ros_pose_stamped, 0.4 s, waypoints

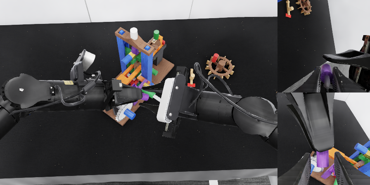R 230 -21 249, 41 79 -45, 90 -27 34, 29. L 233 10 259, 20 -87 -45, -17 -49 86, 15. Camera 2 -3 704, 47 0 -88, -4 -100 -2
right_pose: {position: {x: 0.2295, y: -0.0207, z: 0.2487}, orientation: {x: -0.627, y: -0.578, z: -0.490, w: 0.181}}
right_gripper: {position: 0.0294}
left_pose: {position: {x: 0.2325, y: 0.0097, z: 0.2586}, orientation: {x: 0.852, y: -0.022, z: 0.131, w: 0.506}}
left_gripper: {position: 0.0145}

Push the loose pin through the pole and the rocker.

right_pose: {position: {x: 0.2296, y: -0.0206, z: 0.2489}, orientation: {x: -0.626, y: -0.578, z: -0.492, w: 0.181}}
right_gripper: {position: 0.0000}
left_gripper: {position: 0.0000}
